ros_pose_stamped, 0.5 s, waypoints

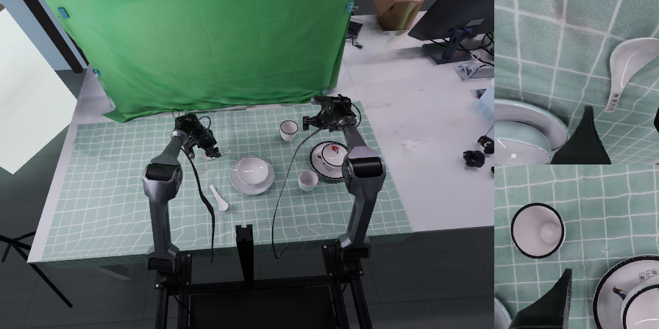R 474 -274 132, 31 6 -95, -5 -100 -8, 98. L 454 143 56, 9 -35 -93, 96 26 -1, 61. Camera -194 25 1022, 51 -1 -86, -6 -100 -2
right_pose: {position: {x: 0.4744, y: -0.2744, z: 0.1317}, orientation: {x: -0.986, y: 0.033, z: -0.157, w: 0.036}}
right_gripper: {position: 0.0980}
left_pose: {position: {x: 0.4543, y: 0.1429, z: 0.0563}, orientation: {x: 0.596, y: 0.781, z: -0.116, w: 0.144}}
left_gripper: {position: 0.0609}

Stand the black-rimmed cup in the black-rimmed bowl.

right_pose: {position: {x: 0.5129, y: -0.1816, z: 0.1354}, orientation: {x: -0.983, y: -0.002, z: -0.182, w: 0.003}}
right_gripper: {position: 0.0986}
left_pose: {position: {x: 0.4541, y: 0.1430, z: 0.0563}, orientation: {x: 0.596, y: 0.781, z: -0.116, w: 0.144}}
left_gripper: {position: 0.0622}
